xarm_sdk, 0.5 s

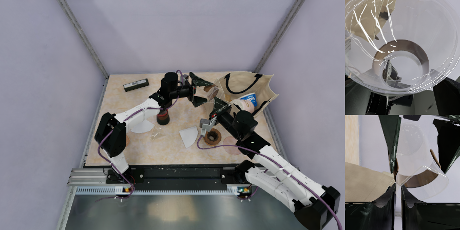R 298 -158 285, 84 54 -10, 5 11 99, 7. L 326 -123 313, 26 -96 -10, 31 -2 95, 86. Camera -106 20 854, 50 3 -87, 1 -100 -3
right.set_servo_cartesian([297.6, -158.4, 285.5, 95.9, 3.6, 123.2])
right.set_gripper_position(64)
left.set_servo_cartesian([326.0, -123.2, 313.1, 96.0, 17.0, 16.7])
left.set_gripper_position(838)

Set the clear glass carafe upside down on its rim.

right.set_servo_cartesian([297.6, -158.5, 285.5, 95.9, 3.6, 123.1])
right.set_gripper_position(0)
left.set_servo_cartesian([328.9, -138.4, 311.9, 95.9, 16.9, 16.8])
left.set_gripper_position(850)
